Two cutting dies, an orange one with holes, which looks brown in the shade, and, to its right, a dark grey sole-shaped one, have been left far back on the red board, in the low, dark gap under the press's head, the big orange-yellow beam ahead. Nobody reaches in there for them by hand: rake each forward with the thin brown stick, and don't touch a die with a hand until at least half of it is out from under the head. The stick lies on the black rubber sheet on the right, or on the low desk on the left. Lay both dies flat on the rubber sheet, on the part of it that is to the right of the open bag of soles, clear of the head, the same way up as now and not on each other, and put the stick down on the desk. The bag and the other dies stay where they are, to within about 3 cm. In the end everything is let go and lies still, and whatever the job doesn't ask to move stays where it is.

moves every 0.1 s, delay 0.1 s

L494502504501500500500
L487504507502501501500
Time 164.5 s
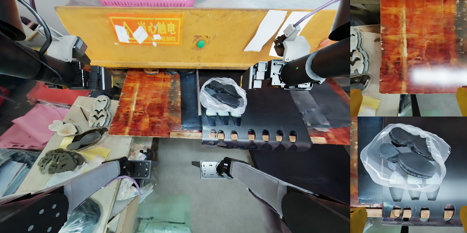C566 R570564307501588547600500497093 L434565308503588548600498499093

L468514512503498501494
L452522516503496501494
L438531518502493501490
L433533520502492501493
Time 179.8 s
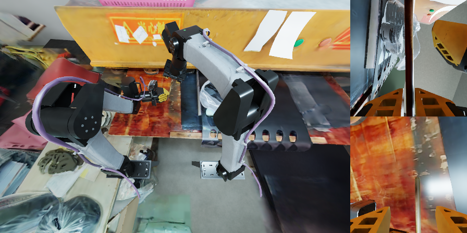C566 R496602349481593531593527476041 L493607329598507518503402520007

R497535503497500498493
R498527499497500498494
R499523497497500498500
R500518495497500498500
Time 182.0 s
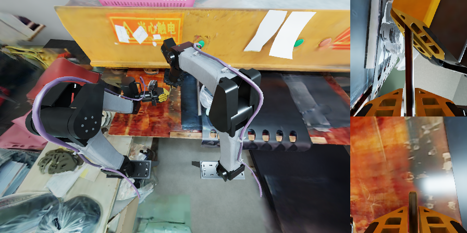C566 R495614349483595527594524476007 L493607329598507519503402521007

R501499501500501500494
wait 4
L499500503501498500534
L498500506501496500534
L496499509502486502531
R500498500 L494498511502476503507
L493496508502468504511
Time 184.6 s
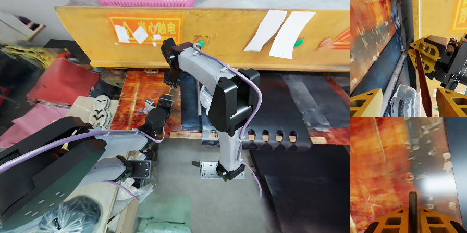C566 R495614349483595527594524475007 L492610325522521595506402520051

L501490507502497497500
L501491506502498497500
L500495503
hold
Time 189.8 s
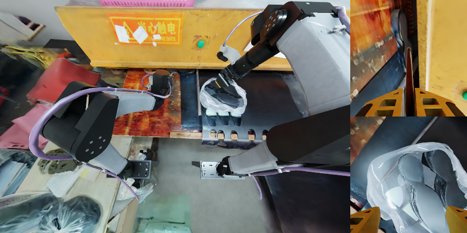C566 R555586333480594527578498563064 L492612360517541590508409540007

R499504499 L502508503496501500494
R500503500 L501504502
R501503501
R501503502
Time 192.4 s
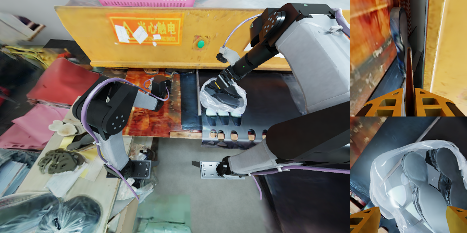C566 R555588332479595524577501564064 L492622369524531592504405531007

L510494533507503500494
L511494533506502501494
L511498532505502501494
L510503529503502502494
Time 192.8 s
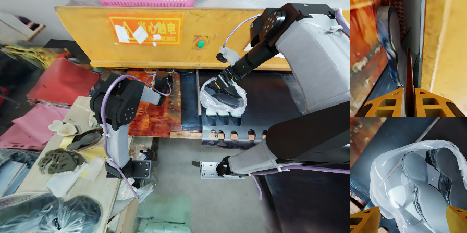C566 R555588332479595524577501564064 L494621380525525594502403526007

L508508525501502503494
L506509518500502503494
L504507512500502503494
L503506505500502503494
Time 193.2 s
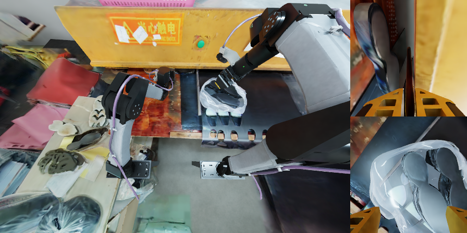C566 R555588332479595524577501564064 L497621389525522594501403522007

L503505501499502503494
L502505499499502503494
L502505499499502503494
L502505499500501503494
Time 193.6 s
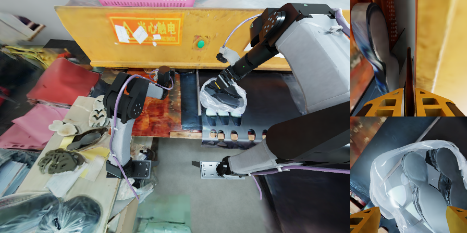C566 R555588332479595524577501564064 L497622390525522594502403523007

L502504499500501503494
L501504499
L501502499
L502501499
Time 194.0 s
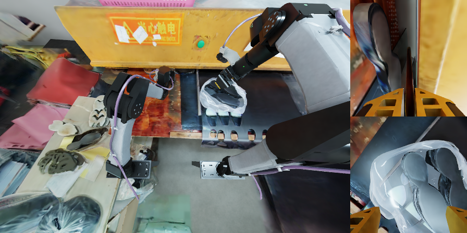C566 R555588332479595525577501564064 L497622390525523594504403523007

L501501499
L501501499
L501501499
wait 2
L500507498495500501494
L500512496489500502494
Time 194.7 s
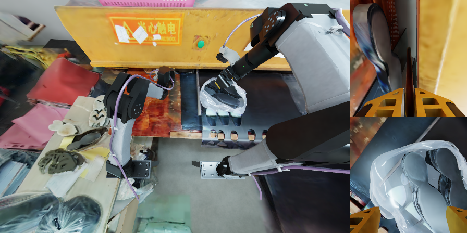C566 R555588332479595525577501564064 L497623390525523594505403523007

L500511495486500503494
L500505495486500503494
L500495497488500502494
L499494495486500502494
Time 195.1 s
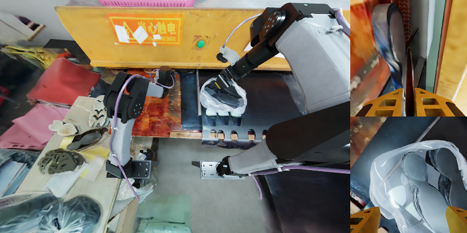C566 R555588332479595525577501564064 L497627390524533591508406532007

L499496493486500501494
L499498491487500501494
L499503490487500501495
L499507488487500501495
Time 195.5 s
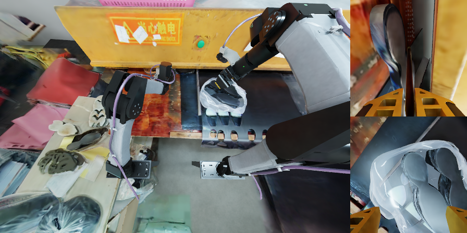C566 R555588332479595525577501564064 L497626391523540589510408538007

L499508489488500500494
L499507489489500500494
L499506489490500500495
L499506489490500500495
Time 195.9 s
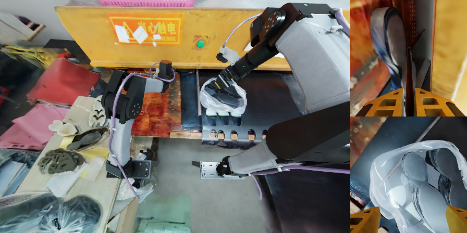C566 R555588332479595525577501564064 L497626391523542588511409541007

L499508488490500500495
L499508487490500500495
L498509484489500500495
L498509482487501501495
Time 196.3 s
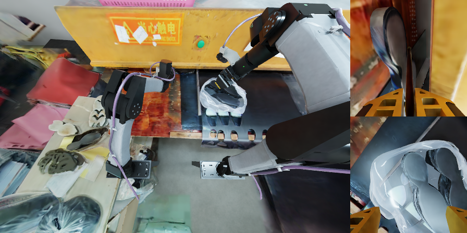C566 R555588332479595525577501564064 L497626391523543587511410542007

L497507478485501501495
L496507476483502502495
L496507474483502502495
L496507474483502502495
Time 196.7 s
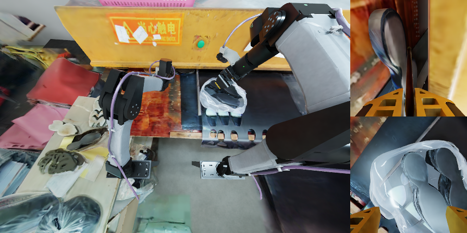C566 R555588332479595525577501564064 L496625390523547585512412546007

L496506472483502502495
L495505471482502502495
L495505470482502503495
L495504469483502503495
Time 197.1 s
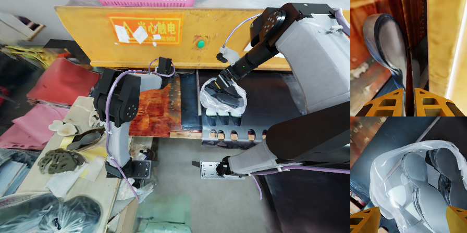C566 R555588332479595525577501564064 L496624386524554581515416552007

L495504466483502503495
L494502463483502503495
L494501461483502503495
L494500460484502503495
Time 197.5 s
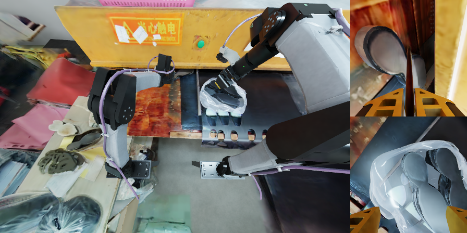C566 R555588332479595525577501564064 L496623382524561575517421559007

L495500458486502503495
L496500457487501503495
L498499455488501503495
L501499454488500503495
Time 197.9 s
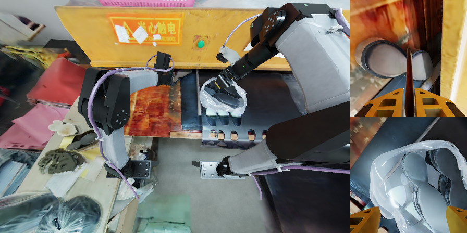C566 R555588332479595525577501564064 L494621375524567570520426564007

L502499451489500502495
L503499450490499502495
L502499450491498502495
L501499452491497501495
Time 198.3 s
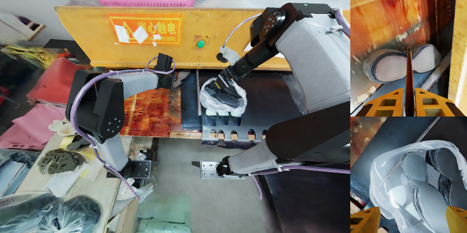C566 R555588332479595525577501564064 L496620365525571566523430568007

L499498454492496502495
L497498455492495502495
L497498457492496502495
L497498458493496502495
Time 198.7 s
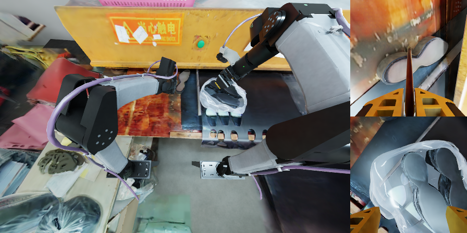C566 R555588332479595525577501564064 L499619355524574563523433570007

L496498465494497502495
L495497471495497502495
L493498478496497502495
L492499481496497502495
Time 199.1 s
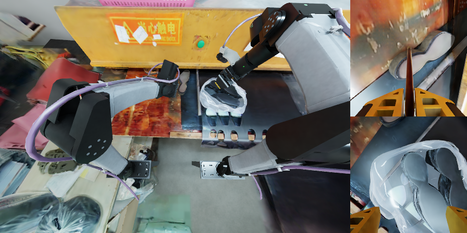C566 R555588332479595525577501564064 L500619349524576560524435572007

L491497481495497502495
L490494480494497503495
L489483480493497503495
L487473481493497503495
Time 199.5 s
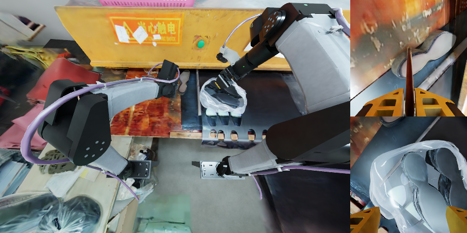C566 R555588332479595525577501564064 L500618347523577559524436573007

L488460485495497502495
L489449490498497501495
L491444495501497499495
L492444497502497498495
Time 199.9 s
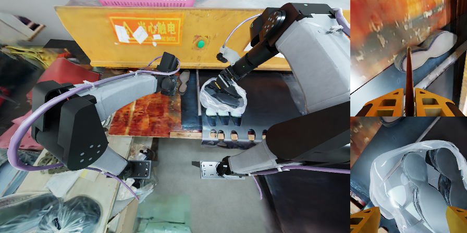C566 R555588332479595525577501564064 L499611346521580555526441576007

L492456496502497498494
L492465496502497498494
L491475495501497499494
L492479494501497499494
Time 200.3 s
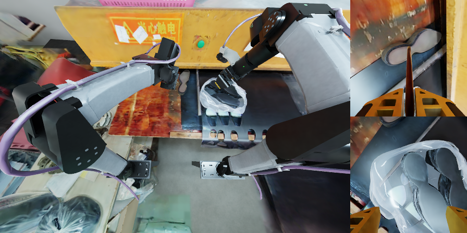C566 R555588332479595525577501564064 L499602347522579557525439575007

L492480495502498498494
L493481495502498498494
L493481495502498498494
L493481495502498498494
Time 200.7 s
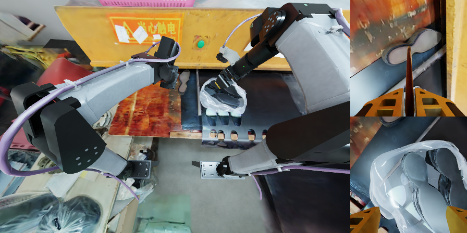C566 R555588332479595525577501564064 L499601347522579557525439575007

L494483496502498498494
L495487498502498499494
L498495499
hold
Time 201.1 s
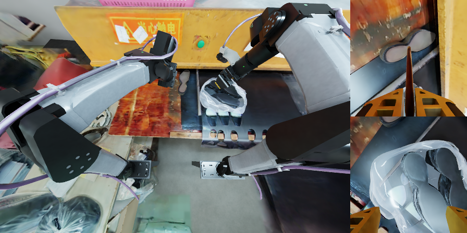C566 R555588332479595525577501564064 L498596346523578559524437574007

L500502501
L500502501
hold
hold
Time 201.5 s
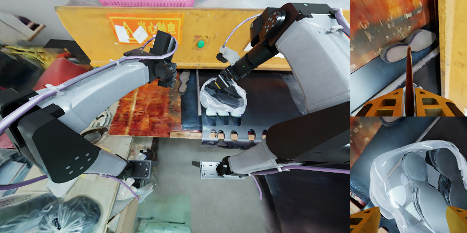C566 R555588332479595525577501564064 L497596346522578558523437574007

hold
hold
hold
hold
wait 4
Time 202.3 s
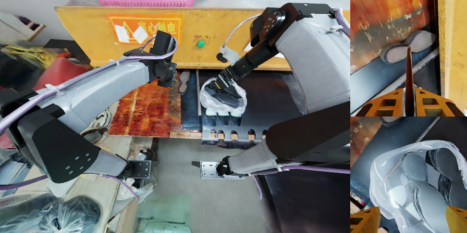C566 R555588332479595525577501564064 L497596346522578559523437574007

hold
L496497508505497498494
L492494515510494497494
R501499502501502500500 L477495520517488495494
R501499504502503500500 L462498522521482494494
R497499512504511500500 L448500521523479494494
R493499520507518500500 L445494524525479494494
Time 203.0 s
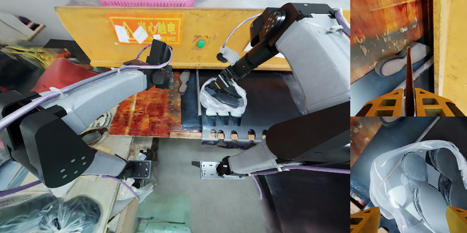C566 R555588332479595525578501563064 L490600350516571568514430570007

R478500532513531502500 L450495526523483495494
R463502539517540504500 L455498526520486496494
R448503542520546505500 L463501528516490497494
R443498546524550506500 L468507528512493498494
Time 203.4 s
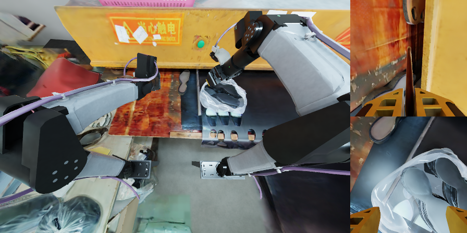C566 R546592338486593533590498543064 L473603356503559581500419559007

R446501548525548506500 L475515529508496500494
R450509549523545506500 L481525526504498501494
R460526550518539505500 L490524524501501502494
R466536550515533504500 L497518524
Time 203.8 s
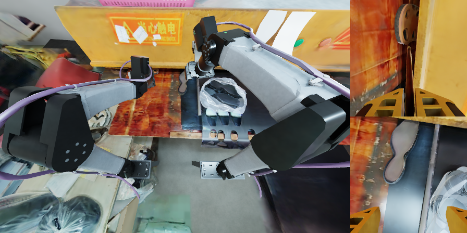C566 R525595348499586551600497508064 L464608364497554584494416554007

R475536552515526503500 L501507521502503501494
R481532553516521503500 L503501519504503500494
R487529548514517503500 L503498513503504500494
R489529542512514502500 L502499509503504500494
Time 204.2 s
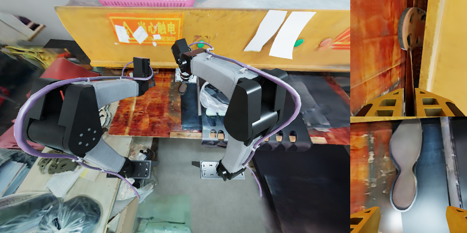C566 R516612359510584553599497487064 L463612369495555583494417555007

R491520531510510501500 L502500506502504500494
R492512523508507501500 L503501505502504500494
R494501517508505501500 L504501505502504500494
R496495514508504501500 L504501505502504500494
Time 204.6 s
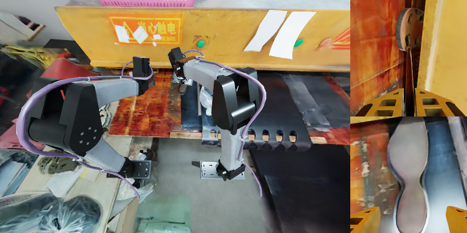C566 R514621366514583554598497479064 L463611369496555584494416554007

R497494512507503500500 L503501504501503500494
R498495510506503500500 L502501503
R498496510506503500500 L501500502
R498497509506503500500
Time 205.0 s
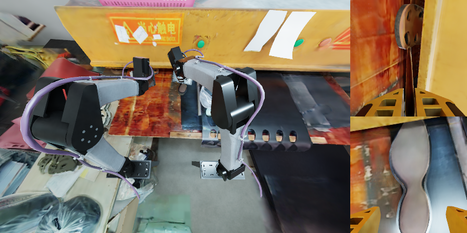C566 R513621367514582556598498478064 L463612370498554584496416554007

R498498508505502500500
R498499505503502500500
R499500503
hold
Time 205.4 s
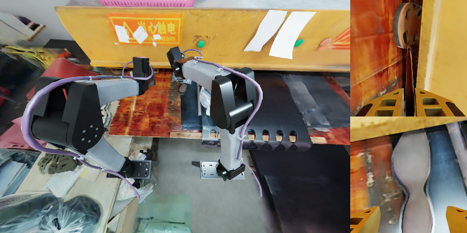C566 R513620369515579559597499476064 L464611371498553585496415553007

hold
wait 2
R500502503501499500500 L499501503501500500494
R500505506502499501500 L499502506
R502517509 L498503511502500500494
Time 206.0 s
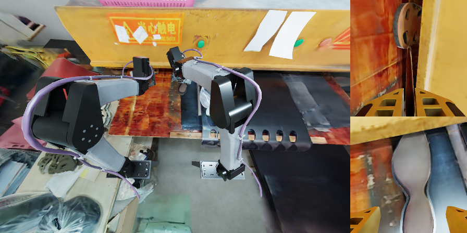C566 R513620370515579560597500476064 L464612371498553585496415553007

R506530511502500500500 L497504514
R509541509 L497504515503501500494
R511548505498500499500 L497504515503501500494
R513546502496500498500 L497505515503501500494
